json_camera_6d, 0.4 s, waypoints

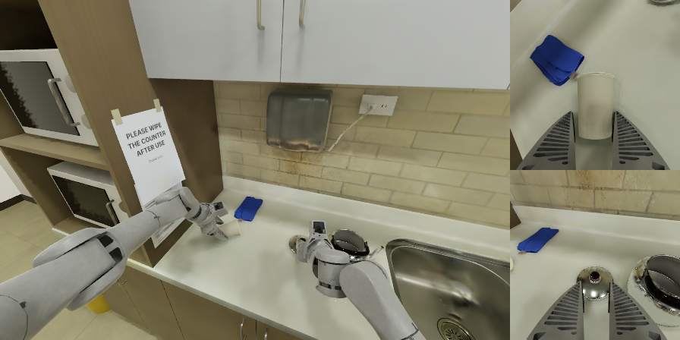R 195 272 770, 9 17 98, 99 4 -10, 45. L -145 274 934, 30 52 80, 35 72 -60, 68. Base. Camera 732, -1 -87 -49
{"right": {"position": [0.195, 0.272, 0.770], "rotation": [0.058, -0.984, 0.169, 0.994, 0.042, -0.096], "gripper": 0.045}, "left": {"position": [-0.145, 0.274, 0.934], "rotation": [0.891, -0.453, -0.032, 0.346, 0.721, -0.600], "gripper": 0.068}, "base": [0.000, 0.000, 0.000]}

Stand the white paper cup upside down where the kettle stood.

{"right": {"position": [0.193, 0.272, 0.663], "rotation": [0.056, -0.983, 0.177, 0.995, 0.040, -0.092], "gripper": 0.046}, "left": {"position": [-0.143, 0.276, 0.936], "rotation": [0.892, -0.452, -0.033, 0.343, 0.722, -0.600], "gripper": 0.069}, "base": [0.000, 0.000, 0.000]}
